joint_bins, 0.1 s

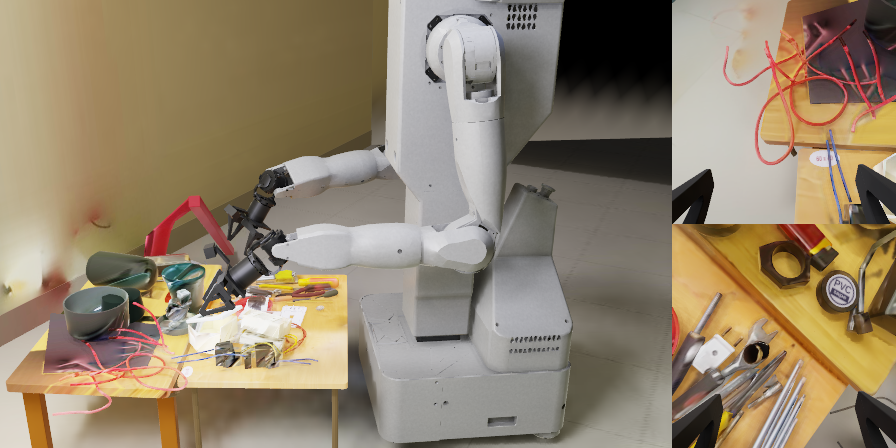R joints 1 -25 20 98 10 -54 22, 544 -202 125, 52 10 -85, 56 -79 24, 83. L joints -5 9 0 -97 0 39 1, 603 286 175, 79 7 -60, -2 -99 -15, 89. Torso joints -558. Base. Camera 459 1785 908, -9 -93 -34, -99 10 0

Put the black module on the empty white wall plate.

127 135 124 128 159 128 156 217 128 128 128 128 128 128 128 253 128 128 128 128
